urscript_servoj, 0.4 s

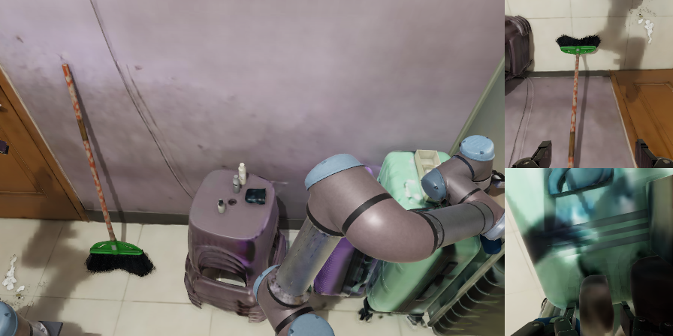R joints 31 -73 98 -130 -103 43, 393 -911 695, -7 -34 -94, 98 -22 1, 50. L joints 71 -127 111 -103 -81 -14, 375 454 953, 52 -2 -85, 2 100 0, 88. Camera -296 -270 1717, 64 3 -77, 5 -100 0
servoj([0.5444, -1.2731, 1.7170, -2.2735, -1.8023, 0.7489]) # right
rq_move(109) # right
servoj([1.2405, -2.2244, 1.9350, -1.8048, -1.4182, -0.2527]) # left
rq_move(0) # left

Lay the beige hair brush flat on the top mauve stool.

servoj([0.5458, -1.2697, 1.7167, -2.2637, -1.8035, 0.7500]) # right
rq_move(225) # right
